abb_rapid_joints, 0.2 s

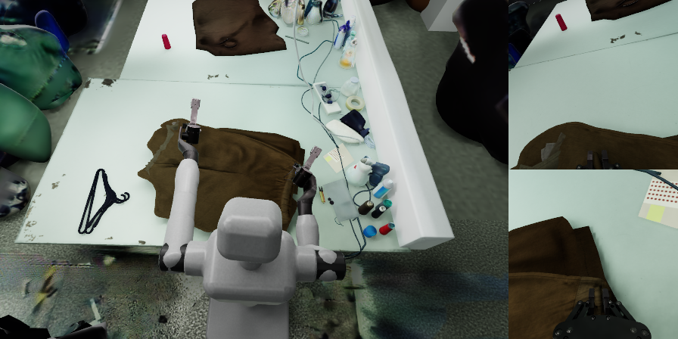R joints 17 2 -4 -86 52 45 -51, 570 -242 58, 65 -13 -75, -45 -86 -24, 13. L joints -63 9 8 -22 3 36 4, 758 366 136, 73 27 -63, 11 -95 -28, 14. Camera -149 -1 1288, 49 1 -87, 5 -100 2
T_ROB_R: MoveAbsJ [17.1,2.2,-3.8,-86.4,51.9,44.6,-50.8], vmax, fine, tool0;
T_ROB_R: g_MoveTo 12.6;
T_ROB_L: MoveAbsJ [-63.3,8.6,7.8,-21.5,2.7,36.4,4.1], vmax, fine, tool0;
T_ROB_L: g_MoveTo 13.8;

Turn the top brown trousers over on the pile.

T_ROB_R: MoveAbsJ [15.2,3.7,-7.6,-94.0,51.4,44.8,-54.3], vmax, fine, tool0;
T_ROB_R: g_MoveTo 0.0;
T_ROB_L: MoveAbsJ [-57.8,9.0,3.5,-35.3,-0.8,40.9,5.5], vmax, fine, tool0;
T_ROB_L: g_MoveTo 0.0;
